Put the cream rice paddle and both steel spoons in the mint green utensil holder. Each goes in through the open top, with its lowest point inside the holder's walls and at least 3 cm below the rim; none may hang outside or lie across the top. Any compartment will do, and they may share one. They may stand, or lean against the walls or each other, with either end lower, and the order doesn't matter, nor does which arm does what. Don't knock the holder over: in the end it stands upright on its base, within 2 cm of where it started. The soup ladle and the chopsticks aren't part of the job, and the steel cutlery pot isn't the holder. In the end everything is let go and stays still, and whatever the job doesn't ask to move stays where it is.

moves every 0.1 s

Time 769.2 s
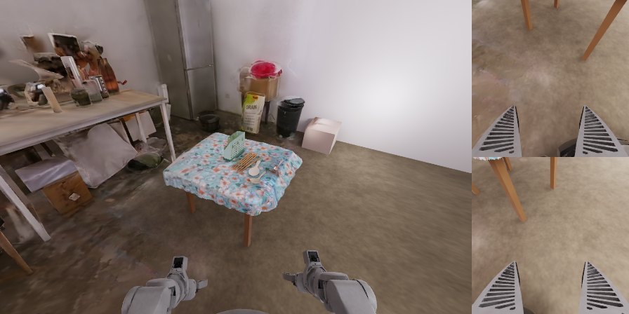C533 R566715350502586550600500497119e553609232 L453717344504587549600495501119e440609228 E500533

L500494500500500500460 B500500499 E497500
L500488500500500500460
L500486499500500500460
L500488498500500500460
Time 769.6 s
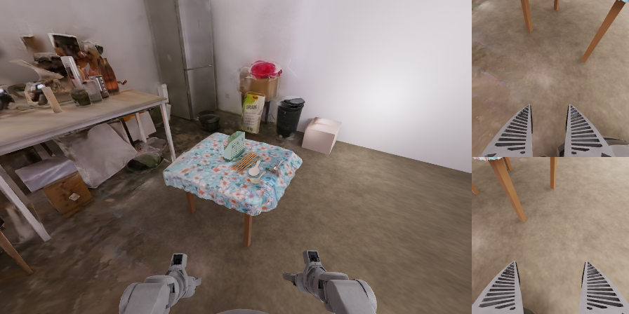C533 R566715350502586550600500497119e553609232 L452712345504587549600495501055e440609228 E500533

L500494498499500500460
L500499498499500500484
hold
hold
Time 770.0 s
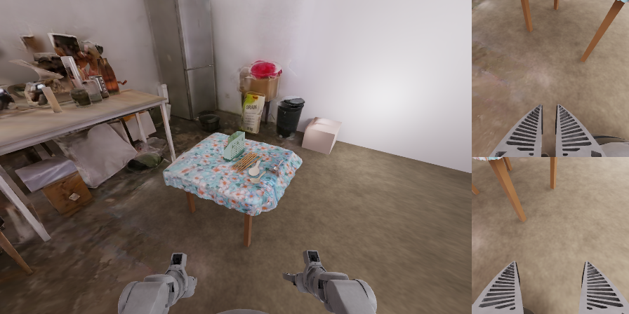C533 R566715350502586551600500497119e553609232 L452712344504587548600495501025e440609228 E500533

hold
L504495507501501500500e498500503
L513483525504505498500e491500512
L525466547508510497500e482499525
L536449564512516496500e472497538
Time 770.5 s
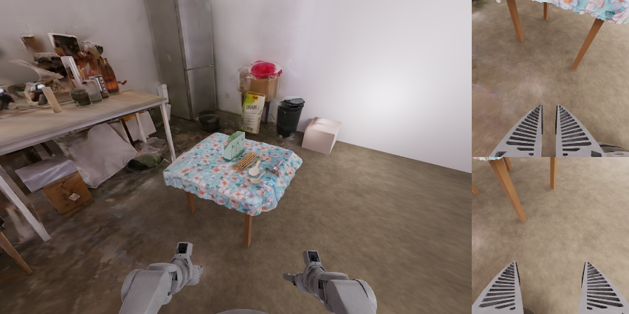C533 R566715350502586551600500497119e553609232 L461703356512583554599492490025e435608235 E500533

L545435571513521497500e464492549
L548426569513524498500e458484558
L546423559512526499500e454475563
L537426543510527502500e452464563
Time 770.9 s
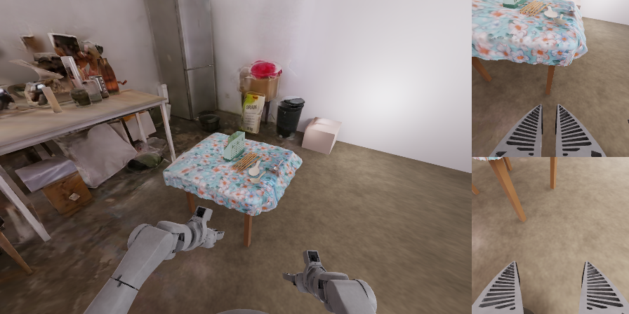C533 R566715350502586551600500497119e553609232 L484676378536573557589491455025e419601256 E500533

L524435527507527505500e451453561
L507446513504525507500e452443555
L487456502500522509500e455435546
L468464495497518511500e459431536
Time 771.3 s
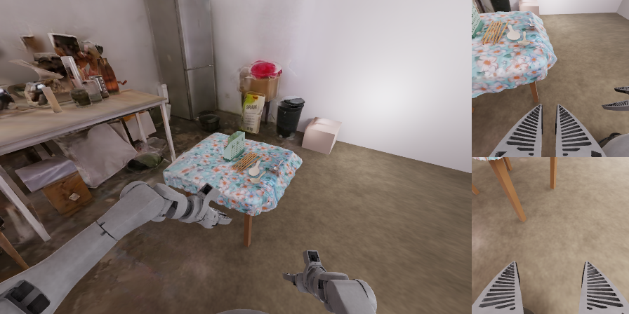C533 R566715350502586551600500497119e553609232 L489658379549576542568497427025e402580275 E500533

L453469490495513511500e463429525
L444472487494508510500e468432513
L440474486493503509500e473437504
L443476485493500507500e479445498
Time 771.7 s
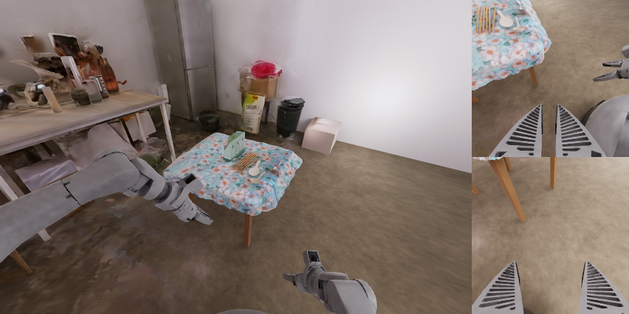C533 R566715350502586551600500497119e553609232 L471649370543586528560496420025e390556281 E500533

L451477487494499505500e484456494
L463482490495498503500e489468493
L478488494497499501500e494480495
L490494498e497491497
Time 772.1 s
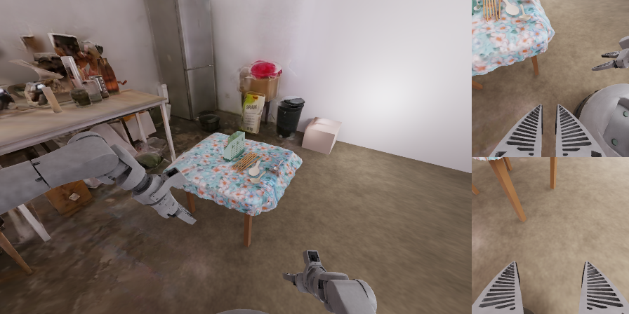C533 R566715350502586551600500497119e553609232 L459644366540589523561493421025e386544279 E500533

L498498500
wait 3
B504497501
B508493502
B511490503
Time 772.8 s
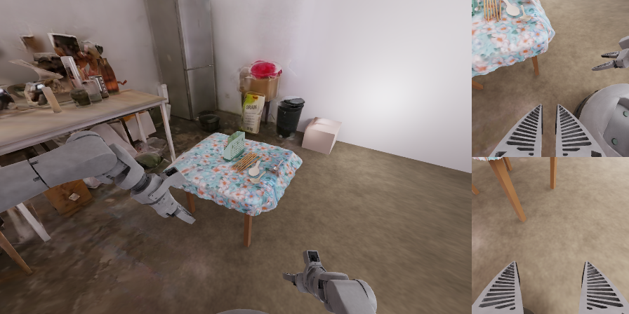C533 R566715350502586551600500497119e554609232 L458644367540589523561493421025e386544279 E500533

B514487503
B516486504
B516486504
B517485504
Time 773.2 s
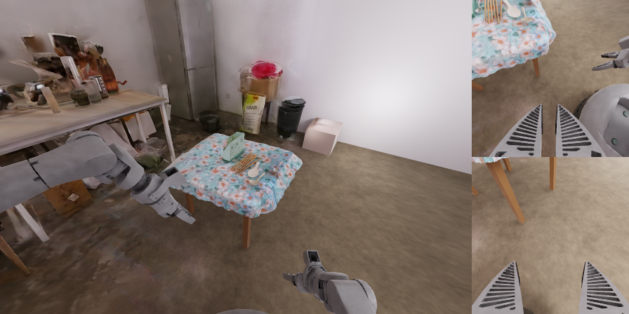C533 R565715351502586551600500498119e553610233 L457644368540589523561493421025e385544279 E500533

B517485504
B517485505
B517485505
B517485505
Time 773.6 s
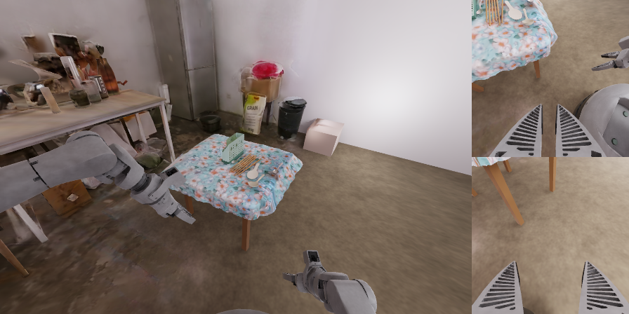C532 R566713354501586551600500498119e553607235 L457641369540589523562493422025e386541281 E500533

B516485505
B516485504
B516486504
B517486504
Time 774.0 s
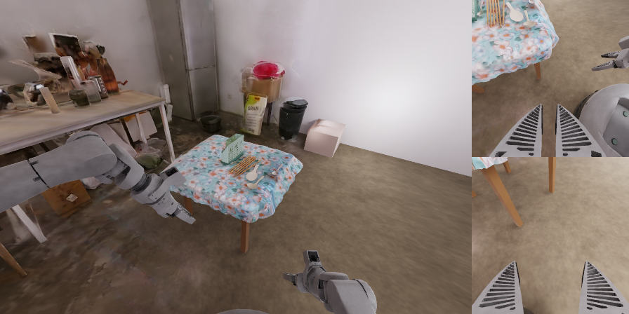C533 R563718349502586550600500497119e549613231 L455647366540589523561493421025e382547278 E500533

B517486504
B517485504
B517485504
B516485504
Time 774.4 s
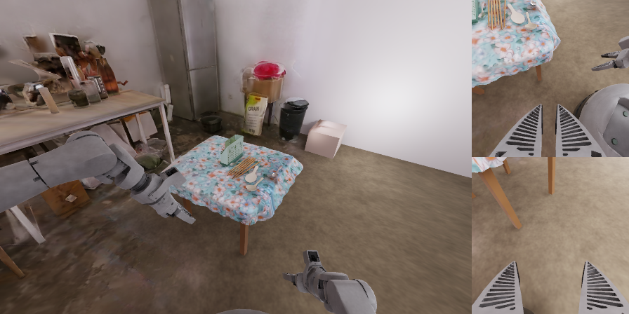C533 R564715349502586550600500497119e551609230 L456643365540589523561493421025e384544278 E500533

B516485505
B516485505
B517485505
B517485505
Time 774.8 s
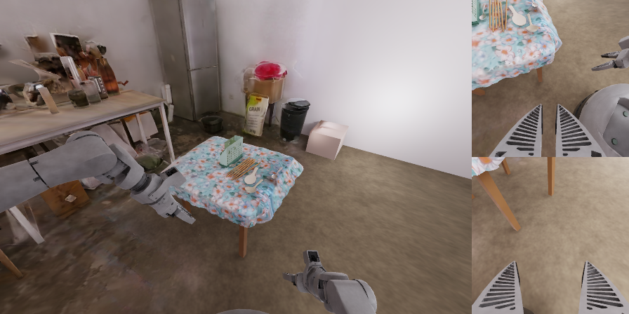C533 R564712345502586550600500497119e551607227 L456641362540589523561493421025e383541275 E500533

B517485504
B517485504
B517485504
B517486504
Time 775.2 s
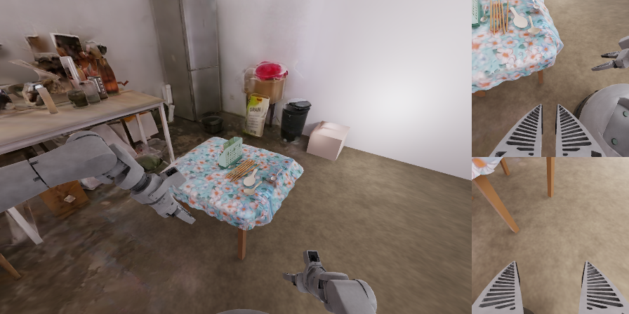C533 R566716349502586550600500497119e553610231 L458644366540589523561493421025e386544278 E500533

B516486504
B516486505
B516485505
B516485505
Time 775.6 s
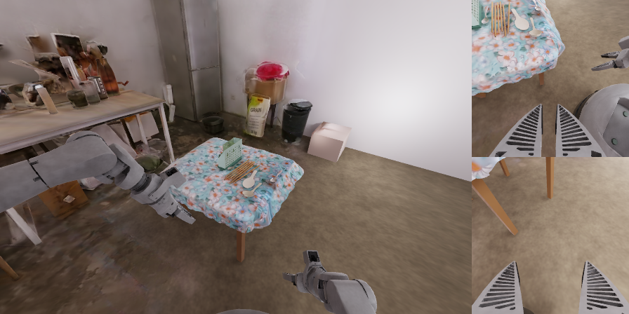C533 R566714349502586551600500497119e553609231 L458643366540589523561493421025e385543279 E500533

B517485504
B517485504
B517485504
B517485504
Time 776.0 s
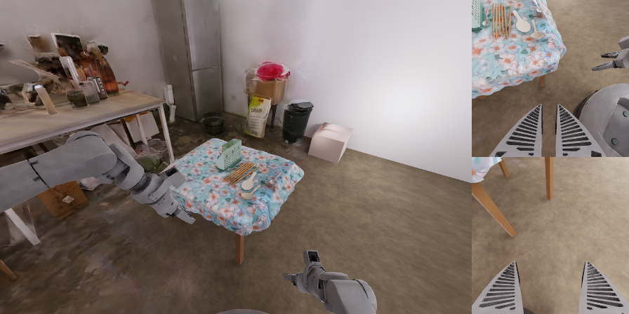C533 R565714350502586550600500497119e552609232 L458643368540589523561493421025e385543281 E500533

B516485504
B516485504
B516485505
B517485505
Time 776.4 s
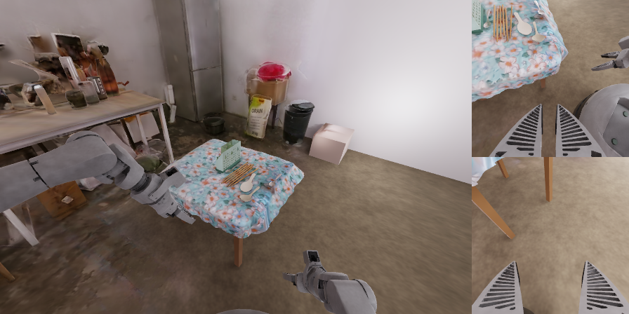C533 R569713353502586550600500497119e555607235 L461641370540589523561493421025e388541283 E500533

B517486505
B517486504
B517485504
B516485504
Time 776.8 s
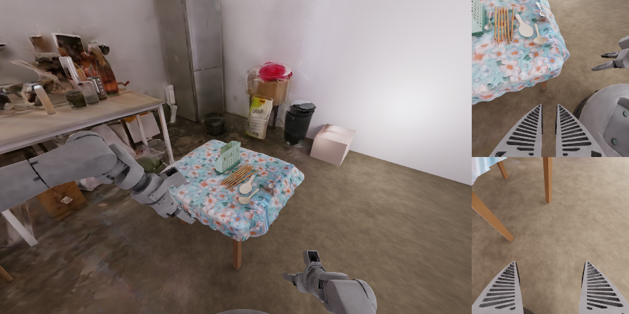C533 R566712348502586550600500497119e553606230 L458641365540589523561493421025e386541278 E500533

B516485505
B516485505
B516485504
B517485504
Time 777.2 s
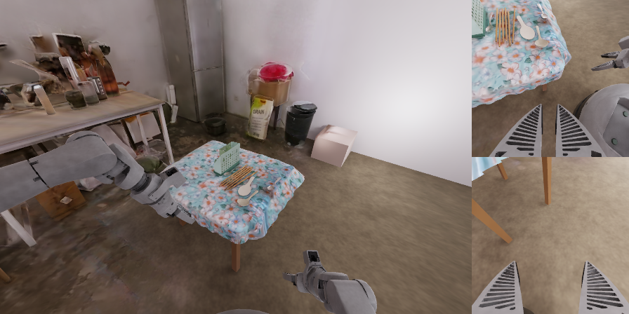C532 R567713350502586550600500497119e554607232 L459641367540589523561493421025e387542280 E500533

B517485504
B517485504
B517485505
B516485505
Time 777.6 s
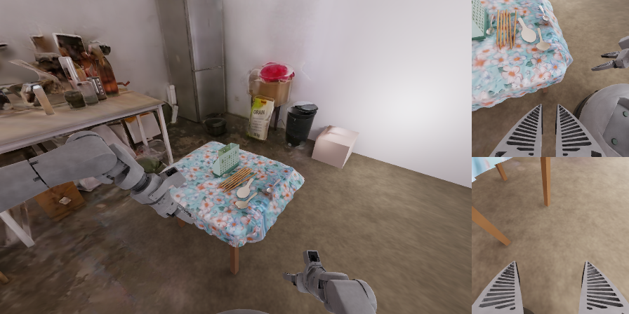C533 R566715351502586550600500497119e553610232 L458644368540589523561493421025e386544280 E500533

B516485505
B516486504
B516486504
B517486504
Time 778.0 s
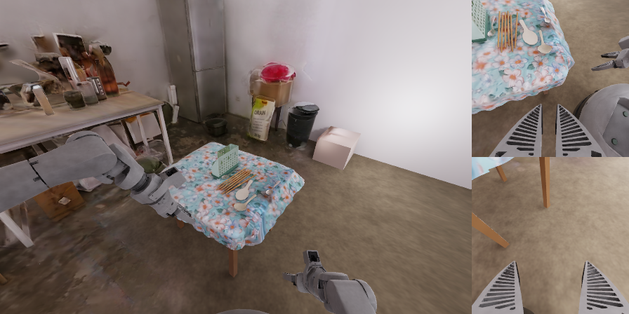C533 R566716350502586551600500498119e554611231 L458645366540589523561493421025e386545278 E500533

B517485504
B517485505
B517485505
B517485505
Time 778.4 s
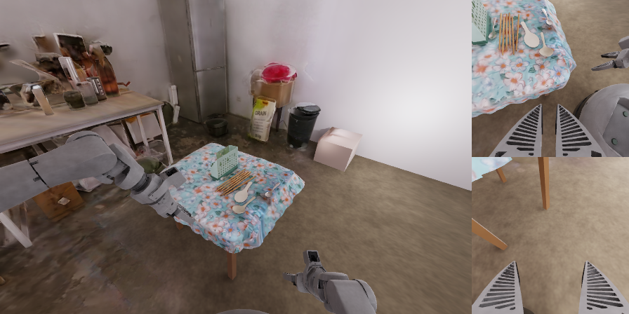C532 R566713352502586550600500497119e553607234 L458641369540589523561493421025e386542282 E500533

B516485504
B516485504
B516485504
B516485504
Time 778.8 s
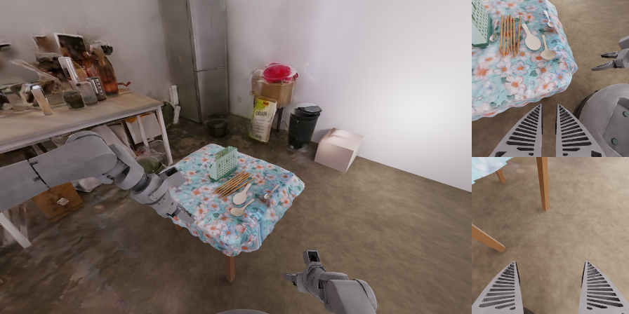C533 R564714352502586550600500497119e551608234 L457642369540589523561493421025e384543282 E500533

B516485504
B517485505
B517485505
B517485505
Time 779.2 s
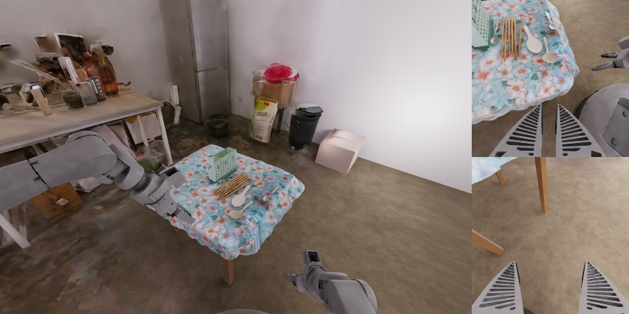C533 R568719352502586551600500498119e555613234 L460647368540589523561493421025e388548280 E500533

B517485504
B516485504
B516485504
B516485504
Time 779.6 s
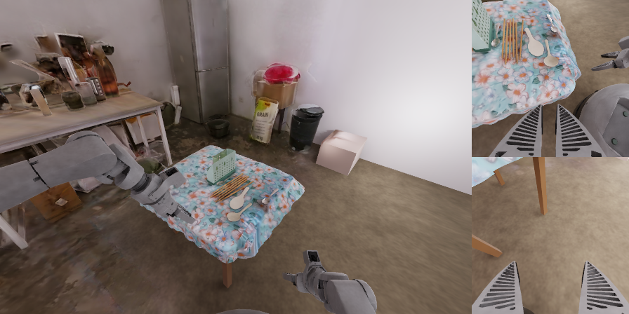C533 R566713349502586551600500497119e553607231 L458641366540589523561493421025e386541278 E500533

B516485504
B517485505
B517485505
B517485504
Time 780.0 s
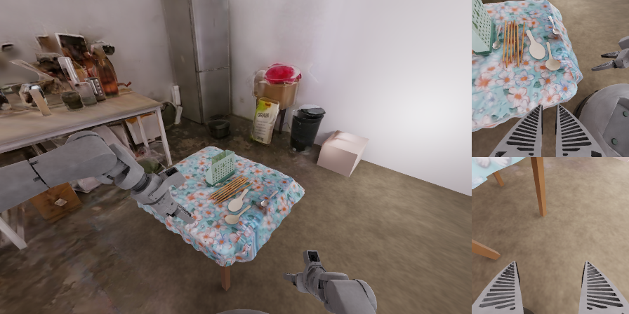C533 R566715351502586550600500497119e553609233 L458643368540589523561493421025e386543280 E500533

B516485504
B516485504
B516486504
B516486505
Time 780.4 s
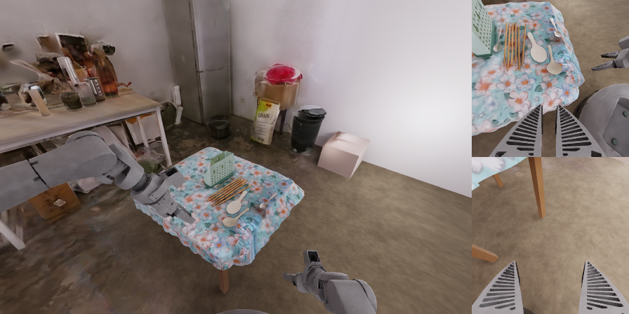C533 R568715349502586551600500497119e555610231 L460644365540589523561493421025e388544277 E500533

B517486505
B517485505
B517485504
B516485504
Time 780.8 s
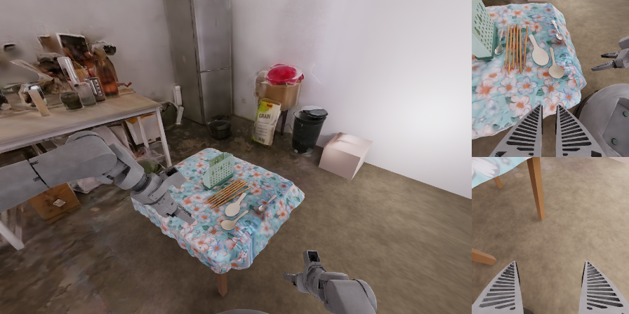C532 R568713353501586551600500498119e555608235 L459642369540589523562493422025e388542281 E500533

B516485504
B516485505
B516485505
B516485504
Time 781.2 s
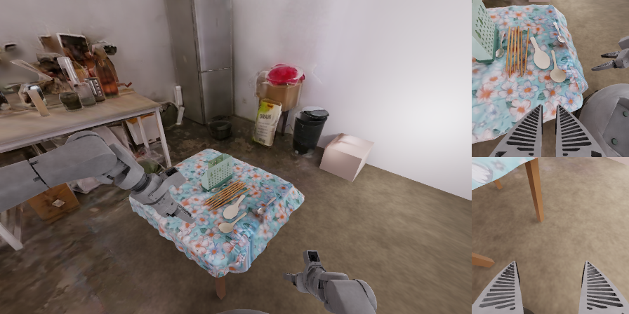C532 R565713351502586550600500496119e551608233 L457642369540589523560493421025e384542282 E500533

B517485504
B517485504
B517485504
B517485505
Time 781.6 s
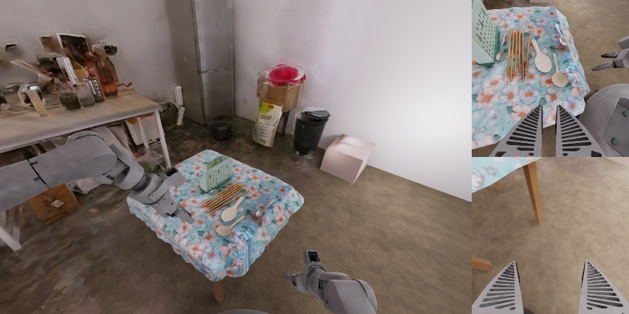C533 R569713351501586551600500498119e557608233 L461642367540589523562493422025e389542278 E500533

B516485505
B516485505
B516485504
B516485504
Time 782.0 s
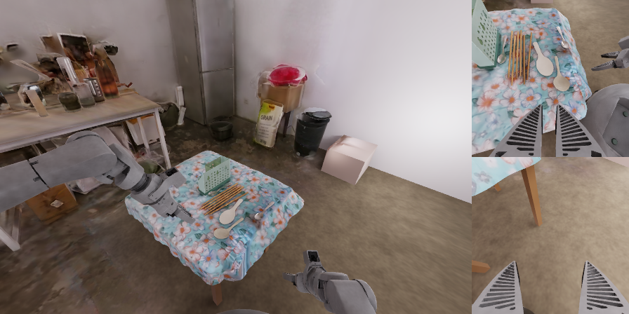C533 R566716348502586551600500497119e554611230 L458645364540589523561493421025e386545277 E500533

B516485504
B516485505
B517485504
B517485504
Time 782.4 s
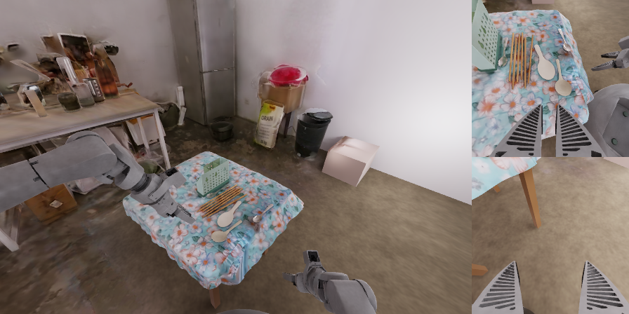C532 R566712351503586550600500496119e552607233 L459641369541589522560493420025e385541282 E500533

B517485504
B516485505
B516485505
B516485505
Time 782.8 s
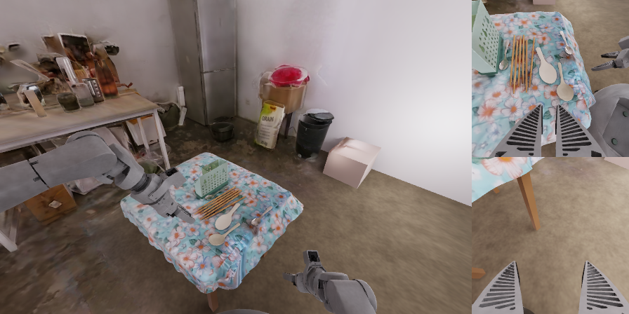C533 R567714352502586550600500497119e554608234 L460643369540589523561493421025e387543282 E500533

B516485504
B516485504
B517485504
B517485505
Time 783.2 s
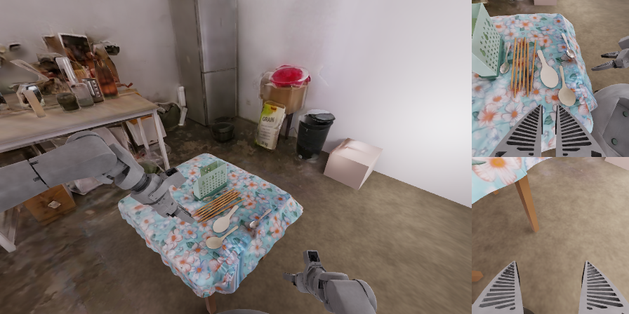C532 R567712351502586550600500496119e553606233 L459640369540589523560493421025e386540282 E500533

B517485505
B516485504
B516485504
B516485504
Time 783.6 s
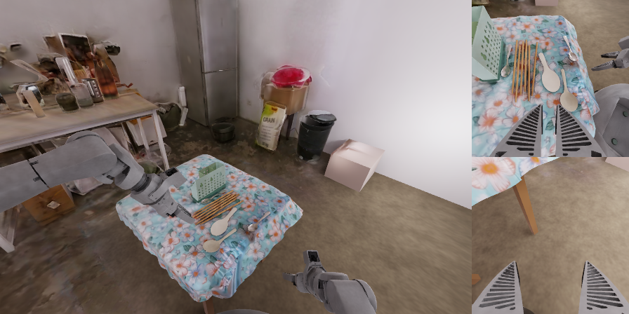C534 R567715353501586551600500498119e555610235 L458644369540589523562493422025e387544281 E500533

B516485505
B516485505
B516485505
B516485504
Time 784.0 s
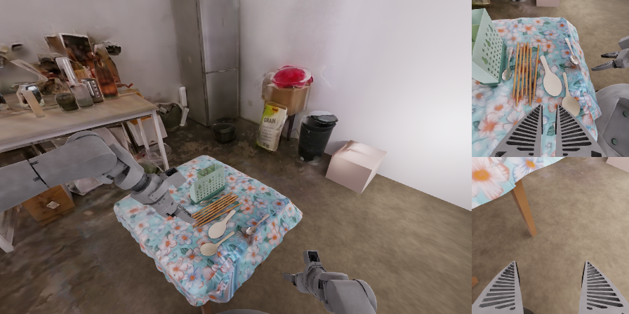C533 R566716348502586551600500497119e554610230 L458644365540589523561493421025e386544277 E500533

B517485504
B517485504
B517485504
B516485504
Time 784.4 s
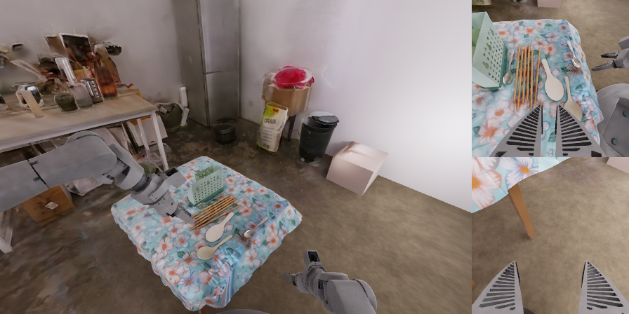C533 R566715351502586551600500497119e553610232 L458644367540589523561493421025e386544279 E500533

B516485505
B516485505
B516485505
B516485504
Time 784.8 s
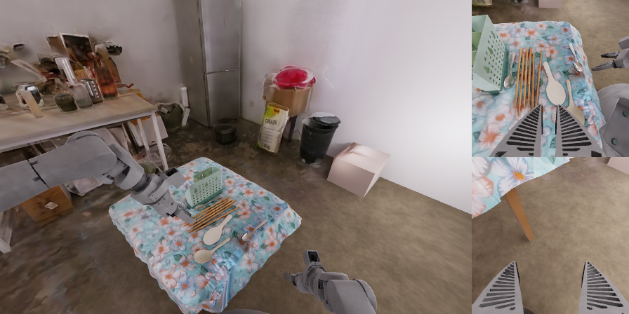C533 R570712349502586550600500497119e556607231 L462641367540589523561493421025e389541280 E500533

B516485504
B516485504
B516485504
B517485504
